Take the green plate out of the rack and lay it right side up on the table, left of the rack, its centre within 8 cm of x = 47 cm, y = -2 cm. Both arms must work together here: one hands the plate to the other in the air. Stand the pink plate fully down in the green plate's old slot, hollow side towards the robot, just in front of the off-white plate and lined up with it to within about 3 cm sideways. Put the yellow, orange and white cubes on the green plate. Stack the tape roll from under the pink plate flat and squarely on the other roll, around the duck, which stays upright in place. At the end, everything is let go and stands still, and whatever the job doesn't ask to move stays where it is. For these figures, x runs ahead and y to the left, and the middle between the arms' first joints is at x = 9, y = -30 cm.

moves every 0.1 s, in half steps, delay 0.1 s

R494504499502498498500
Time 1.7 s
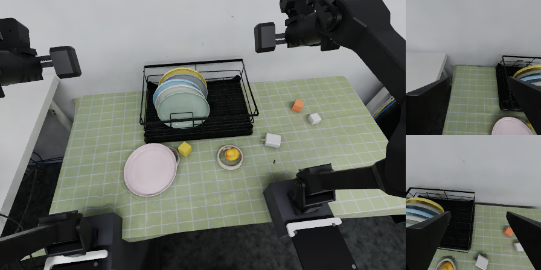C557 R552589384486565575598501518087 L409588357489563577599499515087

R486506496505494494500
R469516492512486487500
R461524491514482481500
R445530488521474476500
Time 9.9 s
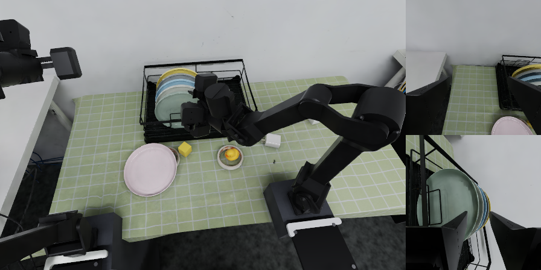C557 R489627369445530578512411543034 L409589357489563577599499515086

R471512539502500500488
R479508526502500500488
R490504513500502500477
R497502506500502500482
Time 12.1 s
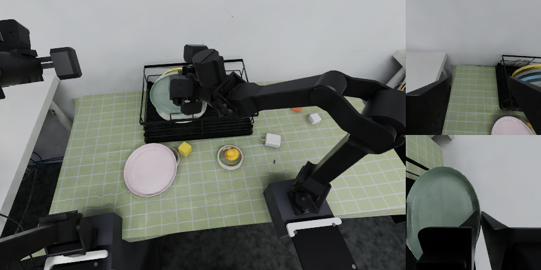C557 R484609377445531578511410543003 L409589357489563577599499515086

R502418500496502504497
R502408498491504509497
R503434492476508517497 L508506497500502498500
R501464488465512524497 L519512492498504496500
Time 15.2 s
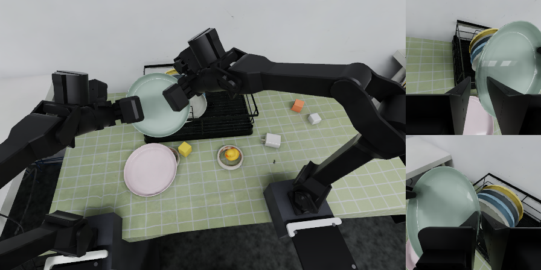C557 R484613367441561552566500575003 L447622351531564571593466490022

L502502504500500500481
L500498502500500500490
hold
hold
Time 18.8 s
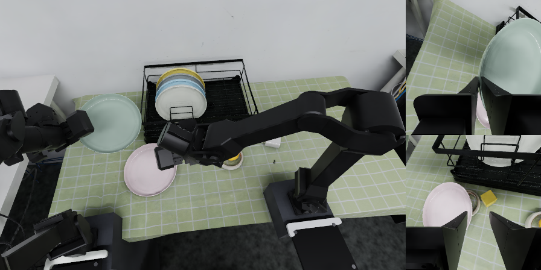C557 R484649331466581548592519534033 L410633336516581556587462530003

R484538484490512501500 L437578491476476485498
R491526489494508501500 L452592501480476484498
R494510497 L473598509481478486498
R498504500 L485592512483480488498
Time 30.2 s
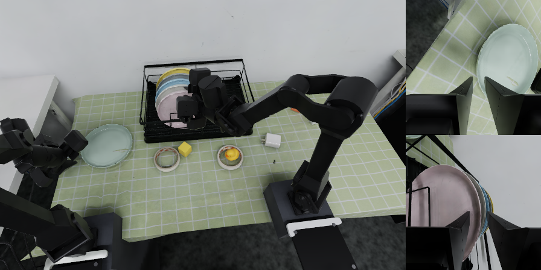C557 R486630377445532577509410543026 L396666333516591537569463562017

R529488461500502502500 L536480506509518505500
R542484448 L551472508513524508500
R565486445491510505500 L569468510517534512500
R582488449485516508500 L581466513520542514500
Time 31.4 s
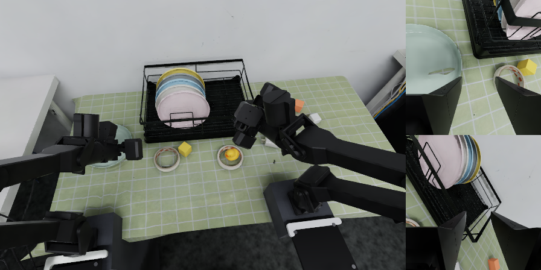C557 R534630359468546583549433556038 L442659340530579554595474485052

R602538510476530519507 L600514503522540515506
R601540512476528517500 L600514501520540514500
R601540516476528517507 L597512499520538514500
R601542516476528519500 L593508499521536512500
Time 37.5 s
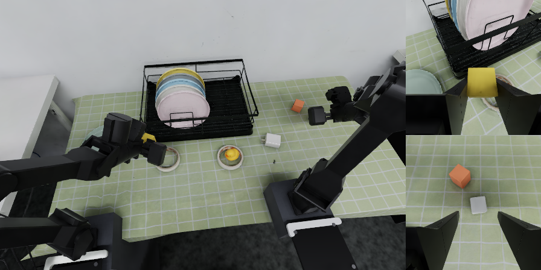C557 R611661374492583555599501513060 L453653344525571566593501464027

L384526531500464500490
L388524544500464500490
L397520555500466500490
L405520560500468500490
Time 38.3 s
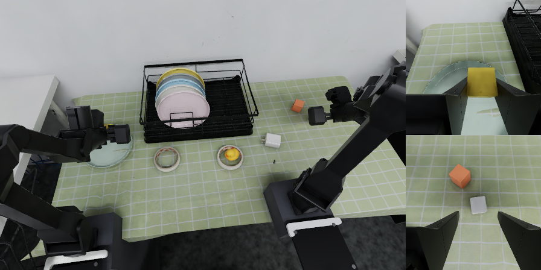C557 R611661374492583555599501513060 L417661359495571571600501505027

L489504509
L495500506
hold
hold
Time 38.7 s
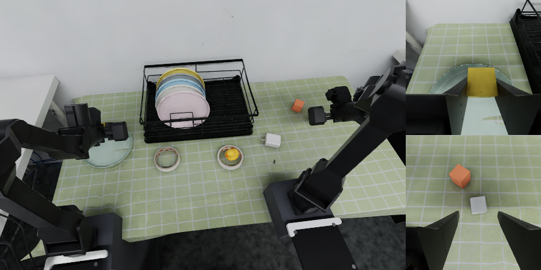C557 R611661374492583555599501513060 L413661362493571570600501510027

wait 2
L502514498
L504528496
L504542498
L502548500
L502542500
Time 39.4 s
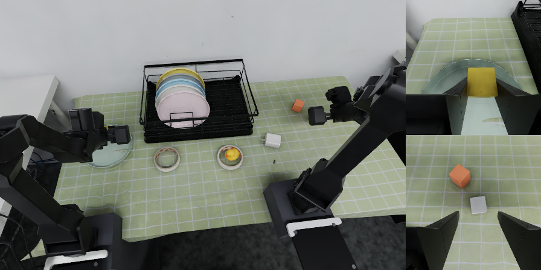C557 R611661374492583555599501513060 L414667362493571570600501509027

L500532500
L500518498500498500519
L500508498500498500519
L500502500500500500518
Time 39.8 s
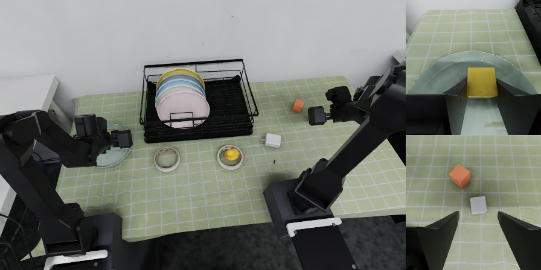C557 R611661374492583555599501513060 L414673361492571570600501510037

hold
hold
hold
hold
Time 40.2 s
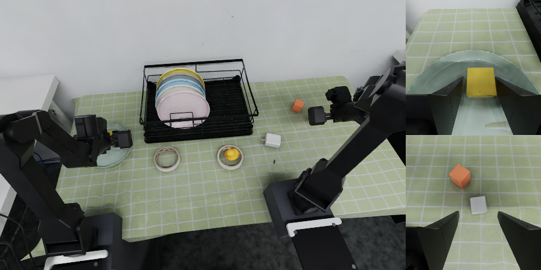C557 R611661374492583555599501513060 L414673361492571570599501510044

R502510504 L502488500
R503520508 L502476500
R504532519 L498446500
R501540522 L496424498500498500500
R499542528 L485418474494490497500
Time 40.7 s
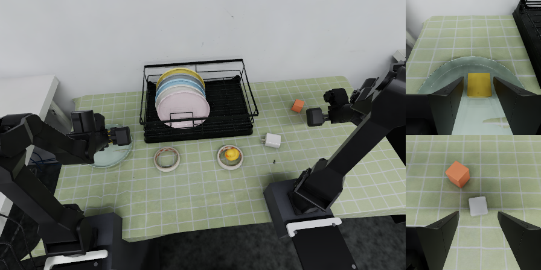C557 R611666376492584554599501513060 L414666361492571570599501510044

R499540528 L473418455491482495500
R499528522500498500488 L462430431487474492500
R498520516500498500488 L457438421485470492500
R501510508500500500460 L452450412483468490500
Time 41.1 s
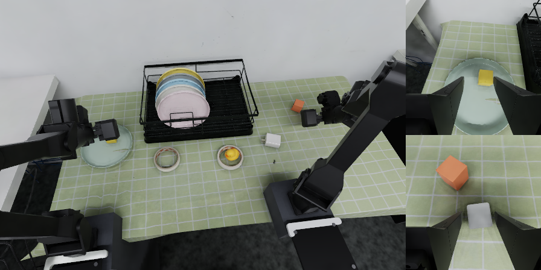C557 R611673381492584554599501513047 L409651351486576563597499523044

R500502504502500500460 L450458410481468490500
R500500500500500500464 L450464408481468490500
R500502500500500500471 L452468408481468490500
R502500500500500500472 L450472408481466490500
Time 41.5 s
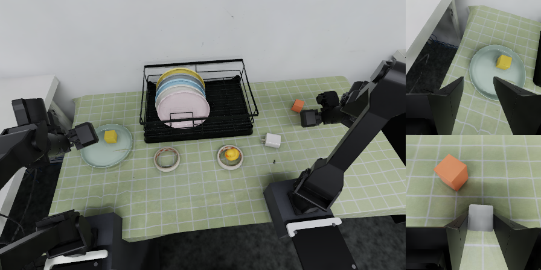C557 R611674381491584554599501514029 L399642333479585548589497545044

R502500500500500500472 L450472406481466490500
L454472412483468492500
L457472419483470492500
L467476434487476492500
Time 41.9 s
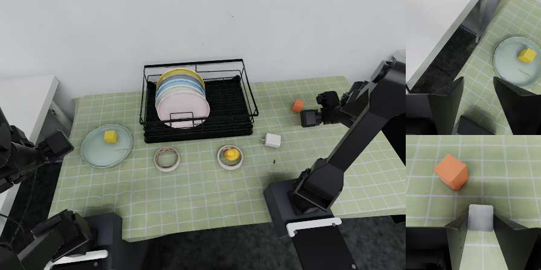C557 R611674381491584554599501514029 L389637315475592532576498565044

L474480445489482495500
L484488466492488497500
L488490479496492498500
L495496491
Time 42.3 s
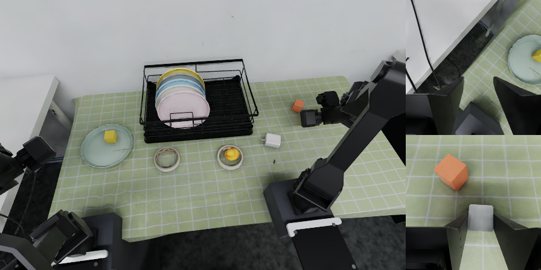C557 R611674381491584554599501514029 L385633305475594522568501573044

L498498496
R502498502
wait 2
R500486500
R502476498
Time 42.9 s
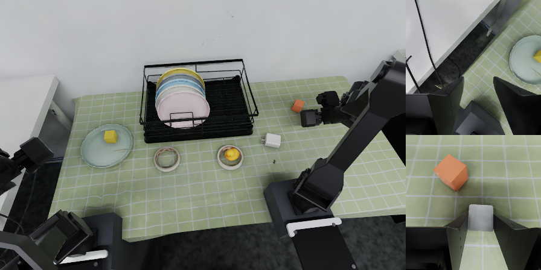C557 R611674381491584554599501514029 L384633304476595522567501574044

R489450493
R478432481500496500490
R444432459502490500490
R418444440502486500490
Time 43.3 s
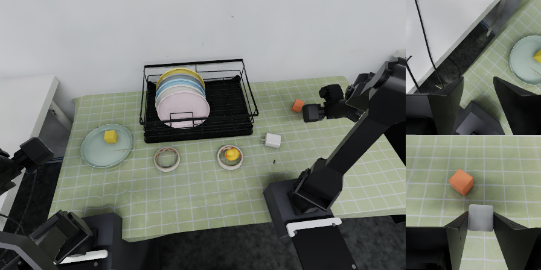C557 R607663379490583554599501515029 L384633304475595522567501574044

R397456432502482500490
R395458430502482500490
R391462431502482502490
R389464431504482504490
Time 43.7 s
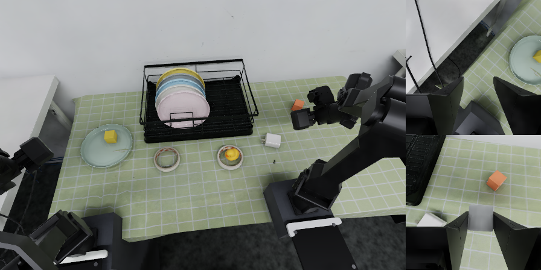C557 R588653366484582554596501527029 L384633304476594522568501574044

R387468435506484505490
R385472434504484504490
R382476436504484504490
R378478438504484504490
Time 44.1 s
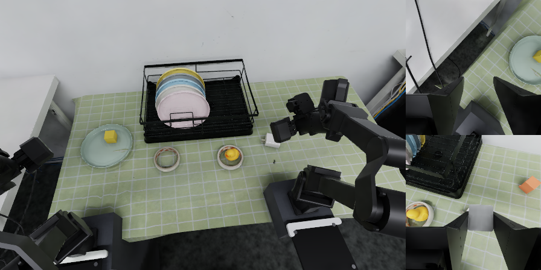C557 R565647353475580554592502539029 L384633304475594522568501574044

R376484440502486504490
R376488442502488504490
R375492446502488504490
R375498448502490504490
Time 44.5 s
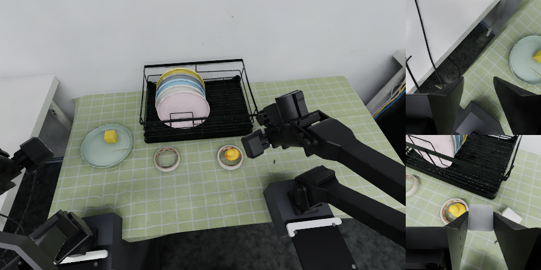C557 R540644341469579552587503549029 L384633304475594522568501574044

R373500451504490504490
R371504451502490502490
R374508455502490502490
R376510460500490504490
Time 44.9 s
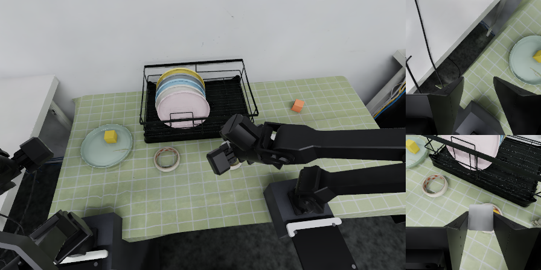C557 R515645331464578551583502556029 L384633304475594522568501574044

R375514466498488504490
R371516469498486504490
R366516475500486502490
R365514481502486502490
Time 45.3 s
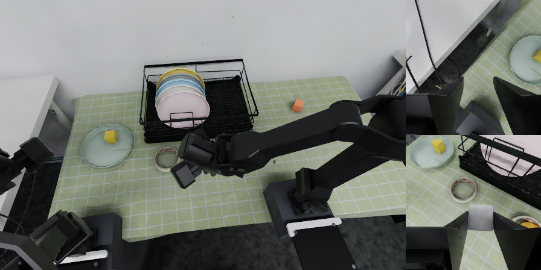C557 R490648325458578547577504563029 L384633304475594522568501574044

R364514491504488502490
R365514499506488505490
R366516507508486503490
R367514515510486503490
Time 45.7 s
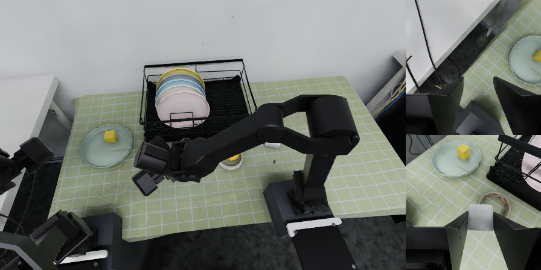C557 R463652323453576545572503570029 L384633304475594522568501574044

R368512525508484503490
R371514534506482503490
R376512544504480502490
R379512551504480502490
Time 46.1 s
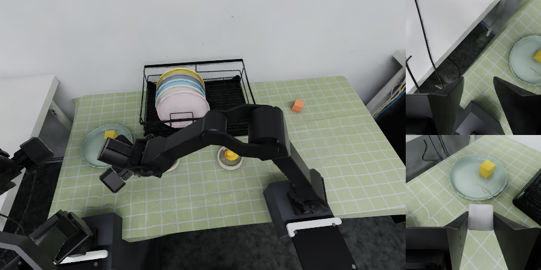C557 R437656329446573542563501578029 L385633304476594522568501574044

R389512556504480504490
R399512557506480503490
R420508549506484503490
R439506541504488502490
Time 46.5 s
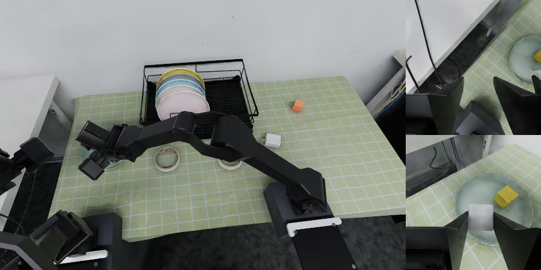C557 R416660340440571536552500586029 L385633304476595522568501574044

R461504528502492500490
R476502517
R489502509
R496500504
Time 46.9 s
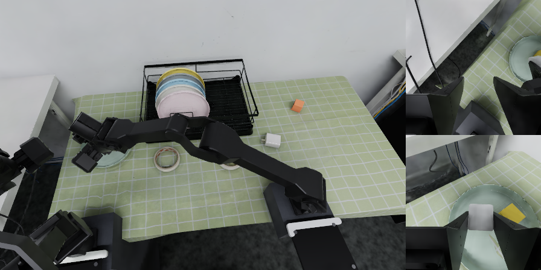C557 R408661345438571534547499588029 L385633304476595522568501574044

hold
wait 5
R496512500500498502490
R492522501
R494542499
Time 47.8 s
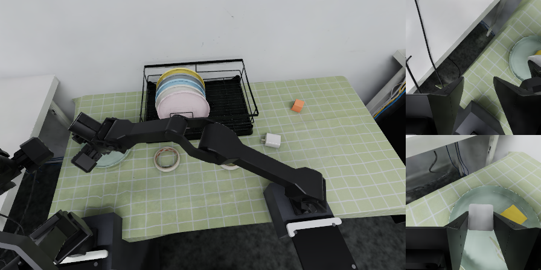C557 R407662345437570534547500588029 L385633304476594522568501574044

R496550500
R498542500
R500534502
R500516502500500500517
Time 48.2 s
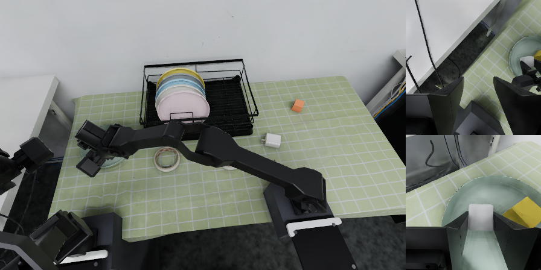C557 R407671345437570533547500588029 L385633304476594522568501574044

R500504500500500500517
R500500500500500500517
hold
hold
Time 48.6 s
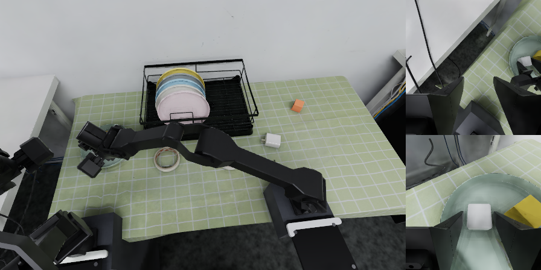C557 R407672345437570533547500588045 L385633304476594522568501574044

hold
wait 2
R500488500
R502476500
R504446496
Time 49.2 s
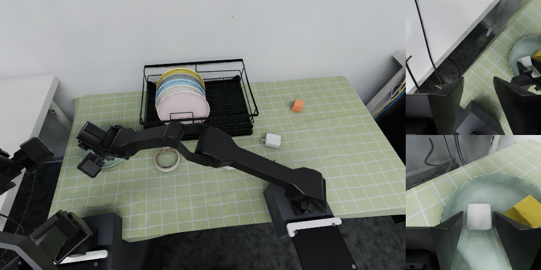C557 R407671345437570533547500588045 L385633304476594522568501574044

R507424493500502500500
R532420482498510500500
R552422468496518500500
R584434471494526497500
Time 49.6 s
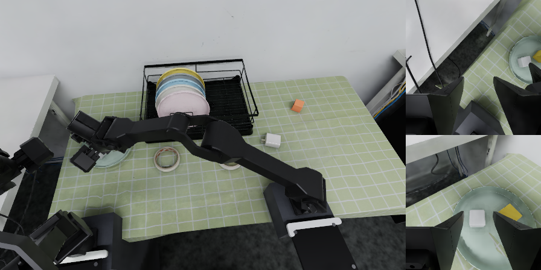C557 R410656343438570535550500586045 L385633304476594522568501574044

R604440486494528499500
R619456501496528500500
R620464510496528500500
R625472516496526498500
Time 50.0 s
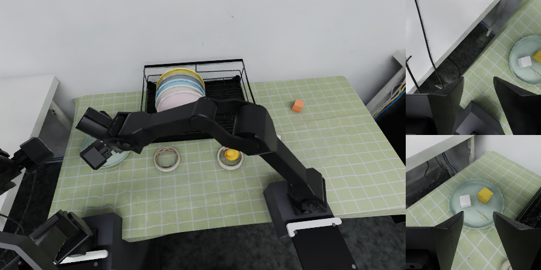C557 R431644341447572545566502575045 L385633304476594522568501574044

R626476520494526497500
R628482529494526499505
R628484529496526500505
R627488531496524500500
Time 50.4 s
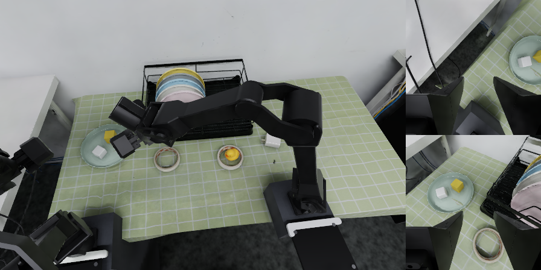C557 R456638345456574551578503562049 L385633304476594522568501574044

R627488533496524500500
R629492535496524498500
R627492533496524498500
R629492535496524498500
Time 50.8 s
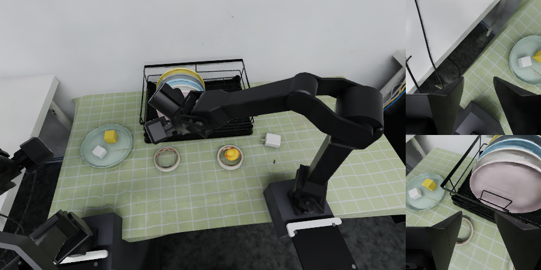C557 R482635352466575556588504548050 L385633304476594522568501574044

R629494535496524500500
R629490535498524500500
R627490533498524498500
R627492535496524498505
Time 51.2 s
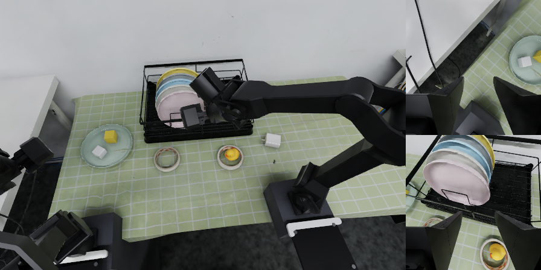C557 R507633359477577560595504532050 L385633304476594522568501574044

R627494535496524500505
R627500537496524500505
R625504536496526498500
R622512538496526498500
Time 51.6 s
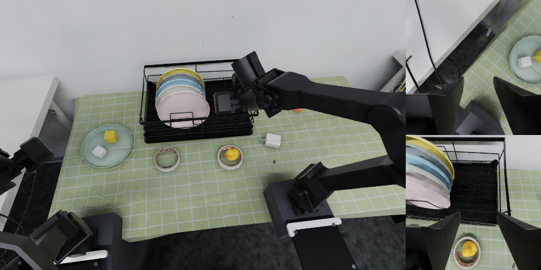C557 R533632366488578561599504514055 L385633304476594522568501574044

R620518538496528498500
R616524539496530500500
R614530541496530500500
R610538543496532500500
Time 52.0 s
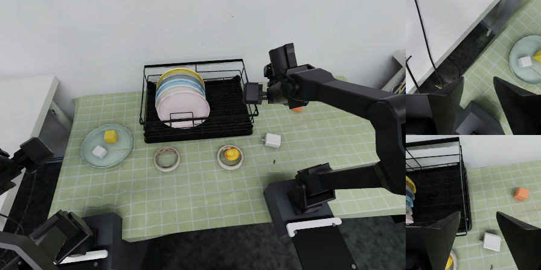C557 R557635374501580560600504494055 L385633304476594522568501574044

R606544544496532498500
R600554544496532498500
R595560545496534500500
R584566542494534499500
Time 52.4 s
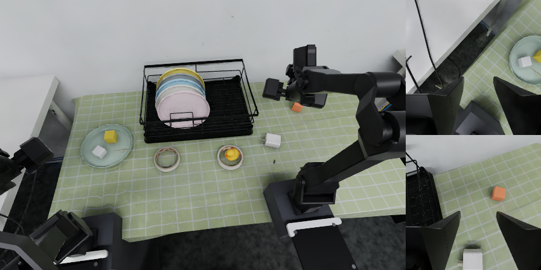C557 R578645382514582555596502472055 L385633304476594522568501574044

R574566541496532500500
R557558533498526500500
R543548525498520500500
R528532517498514500500
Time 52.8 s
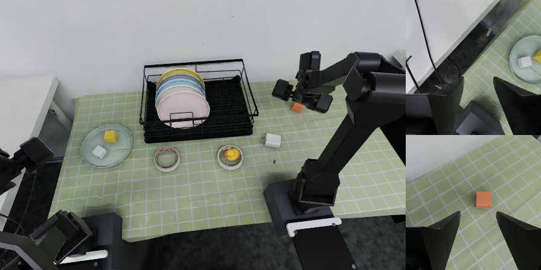C557 R591658389525583549588501453055 L385633304476594522568501574044

R517522510498508500500
R507508505
R504502502
hold
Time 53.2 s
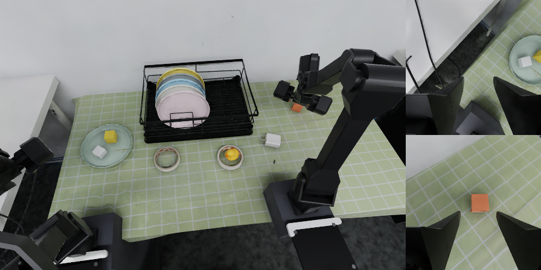C557 R594662391528584547586500449055 L385633304476595522568501574044

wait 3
R504508504500498500500
R509516507500496500500
R515528514500494500500
R516538518500494500500
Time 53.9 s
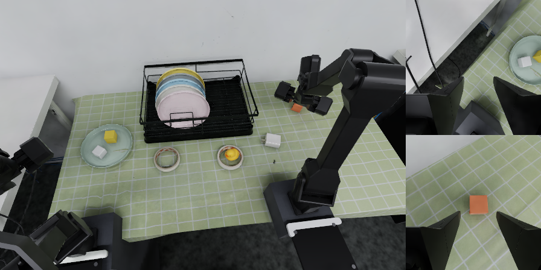C557 R595664392528584547587500450055 L385633304476594522568501574044

R515542524
R515540524
R510532519500500500492
R506522515500500500492
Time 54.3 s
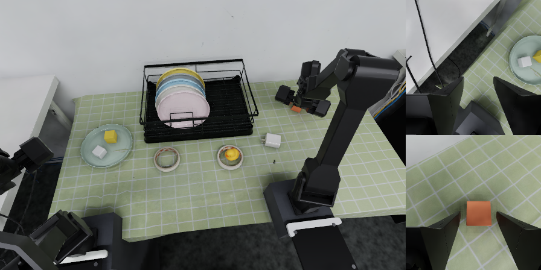C557 R598672396526584548587500452053 L385633304476594522568501574044

R503510506500500500460
R500504502500498500460
R500500500500500500464
R500500500500500500473
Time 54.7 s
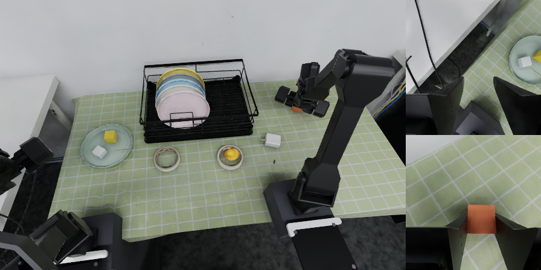C557 R599674397526584548588500452028 L385633304476594522568501574044

R500500498500500500473
R500500500500500500473
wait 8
R500486500
R500472500
R493442493502496500490
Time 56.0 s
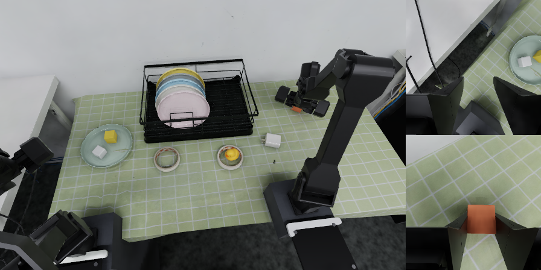C557 R599673397526584548588500452028 L385633304476595522568501574044

R488418485502494500490
R466406462500486498490
R448406444498478498490
R427414437500470500490
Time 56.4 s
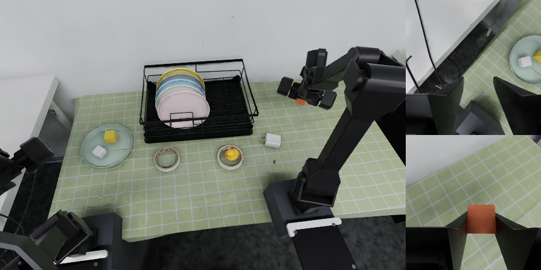C557 R594656393524583550591500458028 L385633304476595522568501574044

R418420438500468500490
R408432441500468500490
R402442444500468500490
R393456448500468500490
